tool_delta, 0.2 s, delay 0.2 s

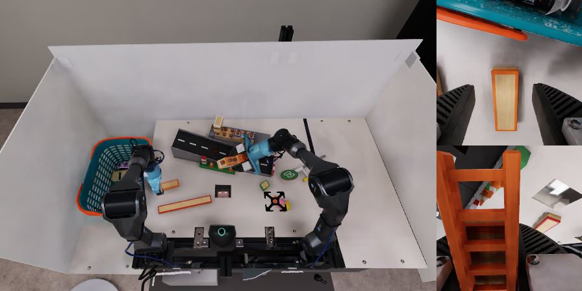R 44 891 513, -73 68 3, 28 35 -89, 32. L -270 964 451, 1 100 -2, -26 2 96, 60. Camera 1006, -2 83 56, 100 2 0

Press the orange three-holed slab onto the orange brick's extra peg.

R499500499501500499468 L500501511500500500500
